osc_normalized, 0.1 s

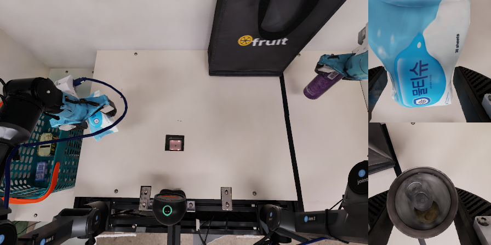R 428 -451 330, 37 -15 -91, -30 -95 4, 56. L 295 279 265, 10 -6 -99, 41 -91 10, 81. Camera 118 -10 844, 28 2 -96, 1 -100 -1

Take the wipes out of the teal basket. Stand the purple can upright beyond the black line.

[0.016, -0.149, -0.013, -0.011, -0.045, -0.061, 0.68, 0.009, -0.132, -0.043, -0.032, 0.053, 0.052, 0.13]
